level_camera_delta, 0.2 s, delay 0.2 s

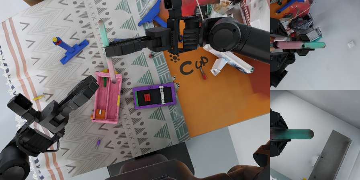R -66 486 107, -94 -21 -27, -30 87 40, 23. L -118 509 18, 75 -4 66, 31 -86 -40, 35. Camera 808, 1 100 -1, 100 -1 0

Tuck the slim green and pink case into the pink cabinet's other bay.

R500500500500500500477 L521499517501498498501
